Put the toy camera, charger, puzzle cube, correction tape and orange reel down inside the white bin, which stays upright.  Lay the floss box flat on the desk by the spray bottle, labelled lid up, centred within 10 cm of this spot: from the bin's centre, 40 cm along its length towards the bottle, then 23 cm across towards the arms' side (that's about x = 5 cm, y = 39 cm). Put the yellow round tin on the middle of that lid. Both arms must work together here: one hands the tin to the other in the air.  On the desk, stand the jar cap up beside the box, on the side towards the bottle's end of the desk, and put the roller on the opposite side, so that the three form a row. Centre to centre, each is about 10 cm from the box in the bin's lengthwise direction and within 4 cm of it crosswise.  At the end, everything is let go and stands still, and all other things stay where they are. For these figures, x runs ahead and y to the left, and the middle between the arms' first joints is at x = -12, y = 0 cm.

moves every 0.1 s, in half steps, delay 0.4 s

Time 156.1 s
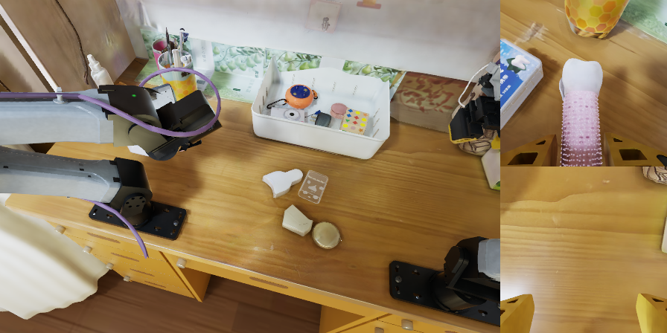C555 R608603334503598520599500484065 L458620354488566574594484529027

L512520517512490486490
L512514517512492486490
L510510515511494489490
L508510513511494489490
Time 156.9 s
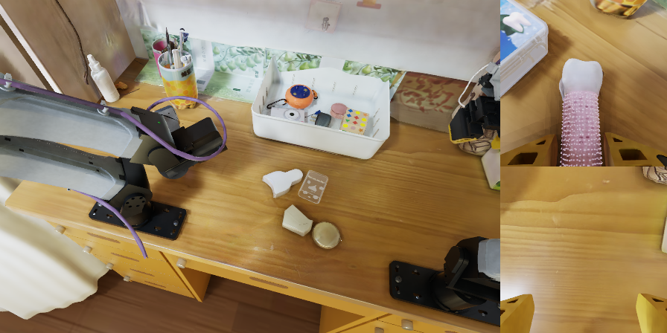C555 R608603334503598520599500484065 L457633354485565574591481536027

L503502510507496493490
L503500506505496493490
L500502504504496496490
L500502504504496496490
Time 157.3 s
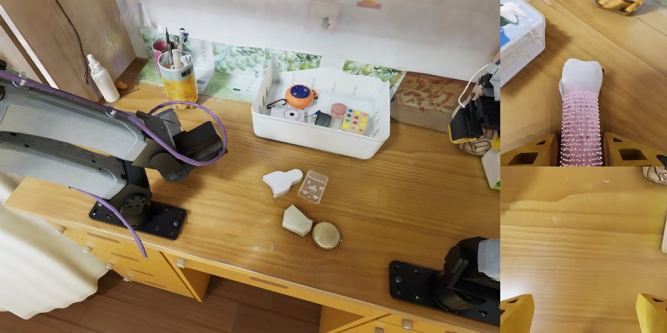C555 R608603334503598520599500484065 L457635355485564575591479536027

L498502504504496496490
L498500504504496496490
L498500504504496496490
L498502504
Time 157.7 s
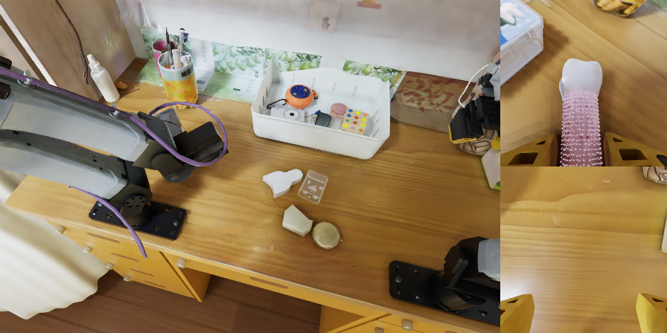C555 R608603334503598520599500484065 L457635355485563576591478536027

L498502504
L498502504
L498502504504498496490
L498502504504498496490
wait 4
L498502500498498498478
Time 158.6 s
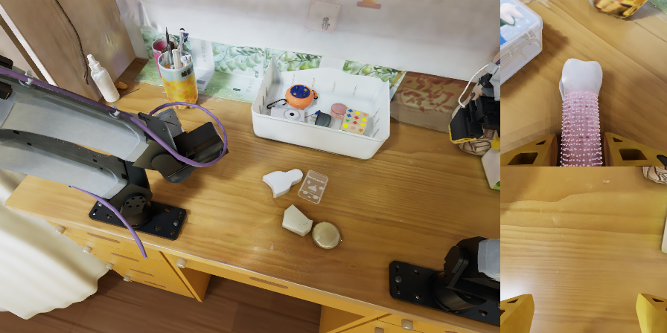C555 R608603334503598520599500484065 L458635356485563576590477536027

L498502498496498500478
L498504498496500500478
L498504496
L500504496
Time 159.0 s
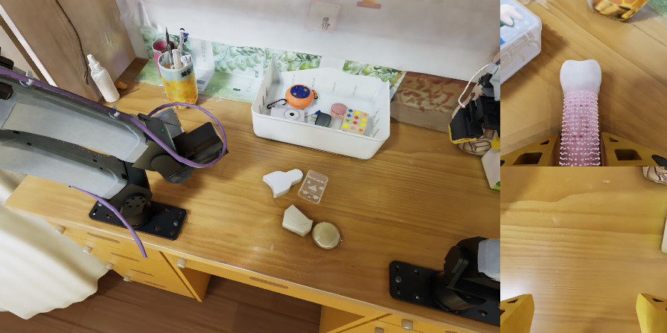C555 R608603334503598520599500484065 L458635356485562577590476537023

R472502487498502500519 L500504496496500500521
R447504476494506501519 L498504496496500500521
R425510463488514501510 L498480496496502502518
R420512451482524502500 L496456498
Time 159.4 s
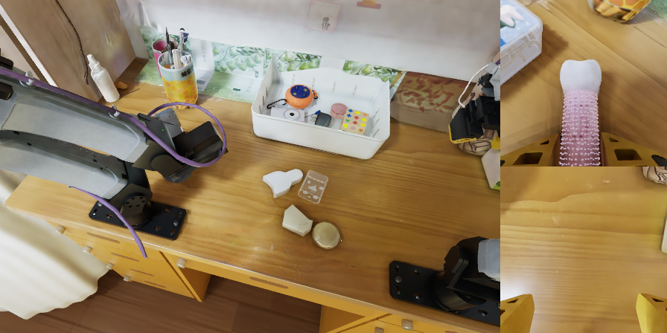C555 R608603334503598520599500484065 L458635356485562577590475537023

R429514446478532503500 L496436500
R431516444476538503500 L493418513497510508500
R433516442474542501500 L488412520496518517500
R435516443476540501500 L482414522496522521500
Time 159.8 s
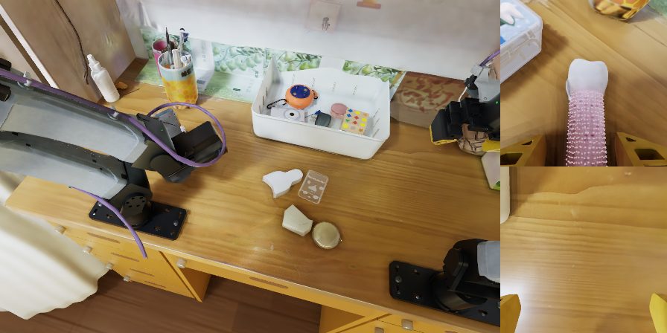C555 R599604332501598518599502484083 L458635356486562577589474537042

R437518443474540501500 L489418529495530525500
R437520443472542503500 L495420539495534525500
R435522443470540504500 L501418544495536523500
R431524444470540506500 L509408545498542518500
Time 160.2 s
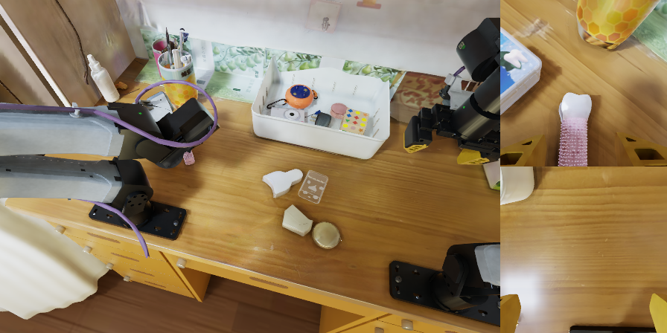C555 R586605327499600509596503474083 L456623359488560579589471536042

R429524442469540508500 L516396546504546514500
R427524442469540510500 L518388548507548509500
R450518454475532507500 L523410538509540505500
R448518452475532507500 L520406520511542505500
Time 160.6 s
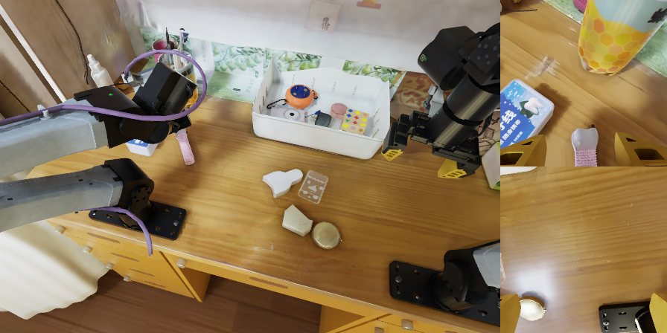C555 R575606321498600501592502460083 L451614364487562577593482531042

R442518453475532509500 L512402503513542507500
R427522446471532511500 L499384494513542509500
R445520460477526509500 L503406492511534507500
R443518464481526508500 L506414479509538507500
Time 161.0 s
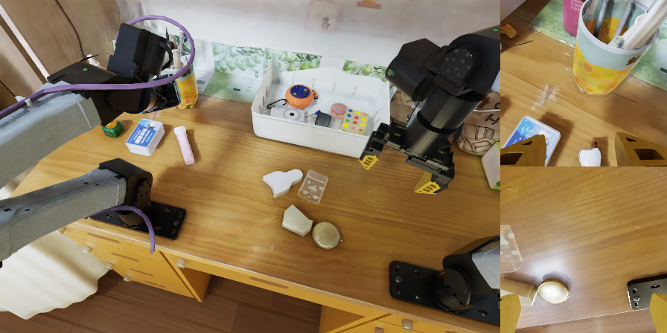C555 R565608316493599493585503448083 L449603369493563578598488519042

R437518465483524508500 L502420466507540507500
R425522459481524508500 L493408457507540509500
R444520466483520506500 L506418467509536507500
R461524476486518504500 L519422474509540505500
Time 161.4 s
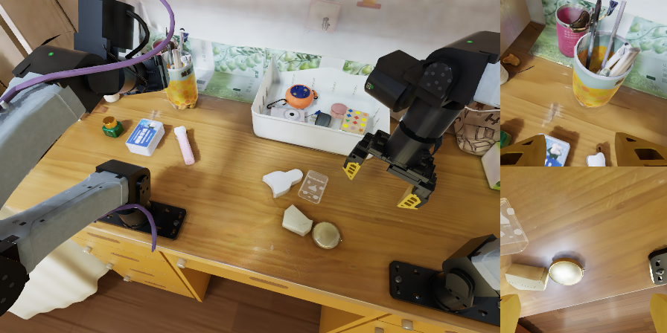C555 R556610310487598485579501439083 L446591369500559581599491507042

R474526483490514501500 L519432478507542505500
R478528481490508501500 L510426483509536505500
R480526482492506501500 L516428486511536505500
R484522484492506501500 L529442489510536503500
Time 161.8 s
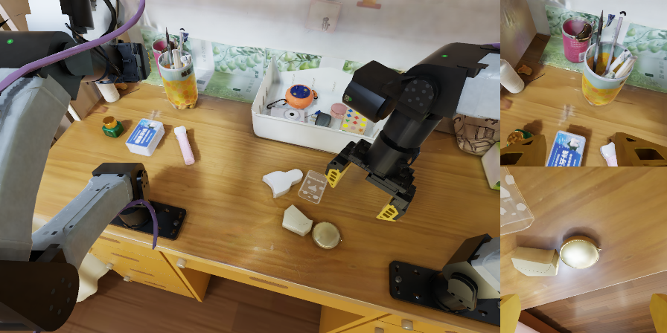C555 R547612306482597482575501433083 L441582365504558581600496499042

R488518487492504499500 L529448492508532501500
R493514489492504499500 L526450495508526501500
R495512489492502499500 L522448499510522501500
R496510486492502499500 L518450500510518501500
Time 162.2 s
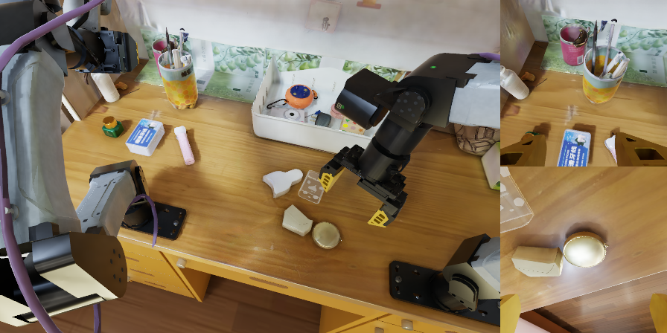C555 R544614305481596482572501431083 L438575362508558581600498491042

R496510486492502499500 L516452500510516501500
R496510486492502499500 L514452500510514499500
R496510486492502499500 L514454500510514499500
R498510486492500499500 L514458500510514499500
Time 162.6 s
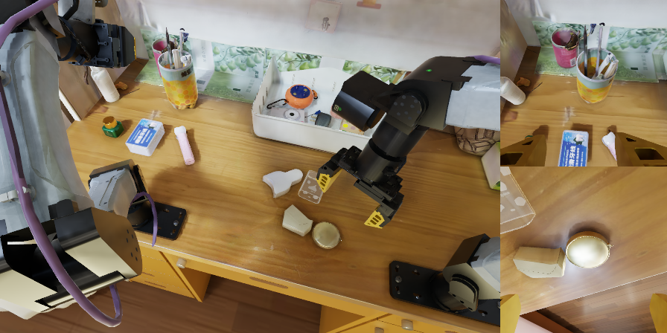C555 R543615305480596482572502430083 L439571362513559580599499485042

R498510486492500499500 L518464500510514501500
R498510486492500499500 L518466500510512501500
R498510486492500499500 L518468500510512499500
R498510486492500499500 L516468500510510499500
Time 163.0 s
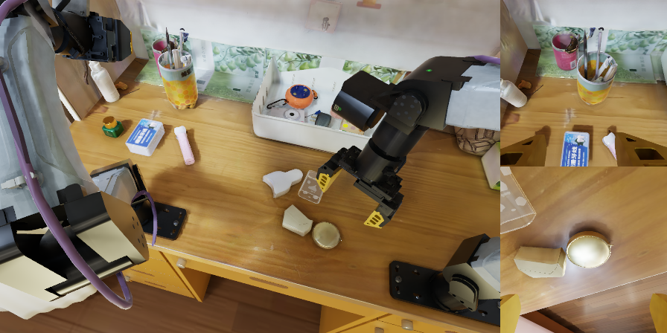C555 R543615305480596482571502430083 L438569362514558580599499483042

R499510488494500497500 L518468500510510499500
R499506490 L516468500510510501500
R499502494 L516466500510510501500
L516468500510510501500
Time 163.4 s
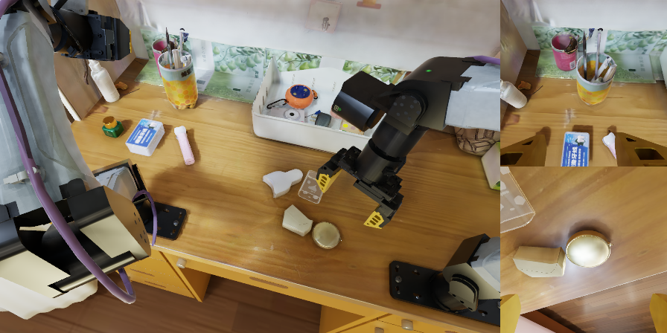C555 R543615305480596481571501430083 L438569362515558580598499482042

L516468500510510501500
L514468500510510501500
L514468500510510501500
L516468500510510501500
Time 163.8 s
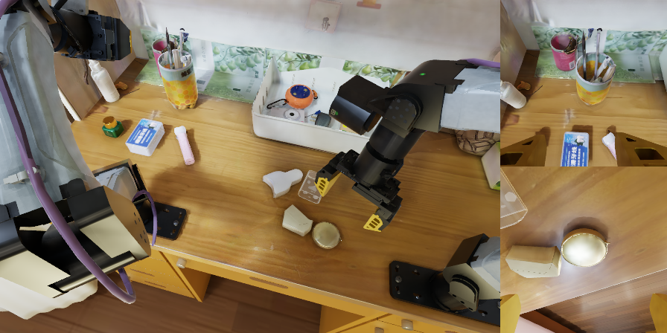C555 R543616304481596479572499430083 L438569362515558580598499482042

L516468500510510499500
L516468500510510499500
L516468500510510499500
L516468500510510499500
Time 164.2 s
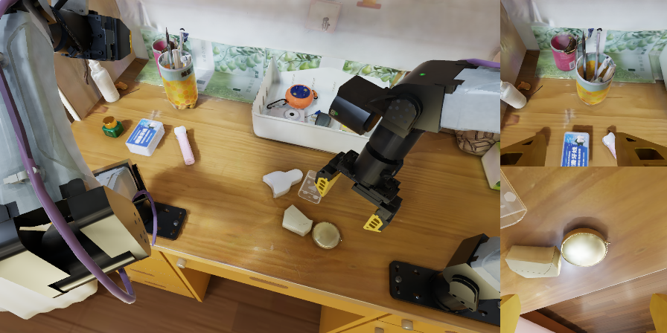C555 R543616303481596479571499430083 L438569362515558580598499482042

L516468500510510499500
L514472500508508501500
L508482501504506500500
L504494500
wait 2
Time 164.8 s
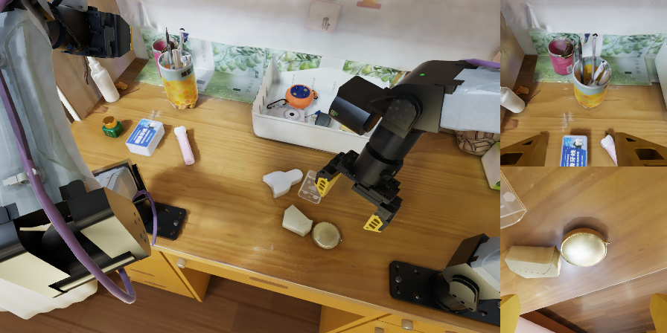C555 R543616303481596479571499430083 L439566362517556581598499480042

hold
hold
hold
hold
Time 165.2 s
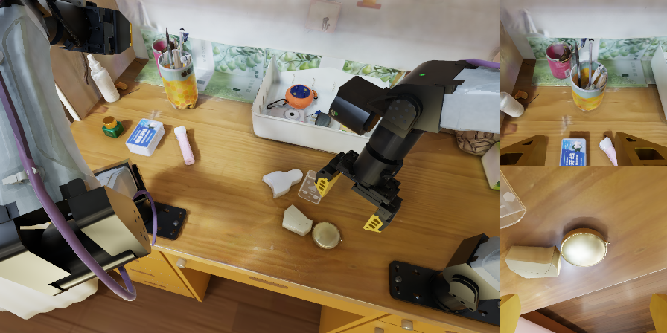C555 R543616303481596479571499430083 L440565362519555581598499478042

R498524496500508500486
R493546493500516500486
R487566491500526502492
R474568501507534505500
R471542513509528509500
